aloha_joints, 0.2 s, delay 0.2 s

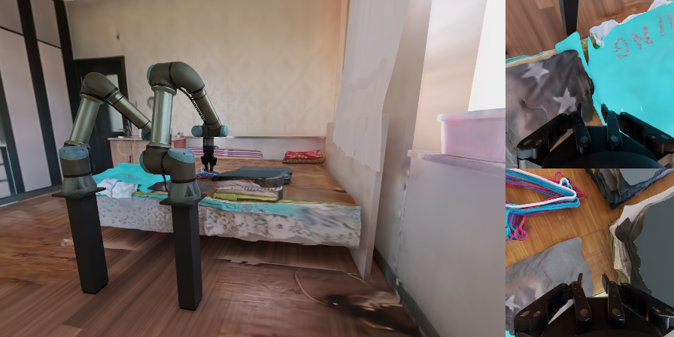R joints 83 -77 120 -133 -89 -163, 493 -225 156, -1 1 -100, -39 -92 -1, 44. L joints 52 -70 116 -133 -79 -14, 511 138 132, 8 19 -98, 38 90 20, 44. Camera -887 -803 438, 97 18 -18, 19 -98 0
[0.912, -1.221, 2.019, -2.321, -1.383, -0.248, 0.51, 1.443, -1.341, 2.090, -2.318, -1.559, -2.852, 0.50]

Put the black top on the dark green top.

[0.912, -1.221, 2.019, -2.321, -1.383, -0.248, 0.50, 1.546, -1.295, 2.194, -2.467, -1.556, -2.750, 0.50]
